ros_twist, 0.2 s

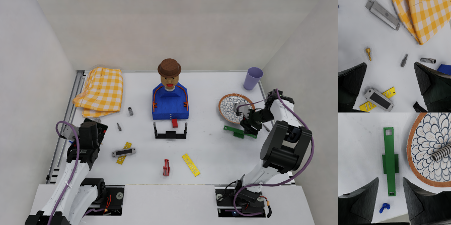R 307 -368 78, 16 47 -87, 94 -33 0, 47. L 255 346 103, 68 43 -59, 73 -45 52, 96. Camera -139 -17 935, 53 2 -85, 1 -100 -2

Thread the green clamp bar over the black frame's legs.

right_twist: {linear: {x: 0.000, y: 0.017, z: -0.023}, angular: {x: 0.01, y: 0.00, z: 0.04}}
right_gripper: {position: 0.048}
left_twist: {linear: {x: 0.000, y: 0.000, z: 0.000}, angular: {x: 0.00, y: 0.00, z: 0.00}}
left_gripper: {position: 0.096}
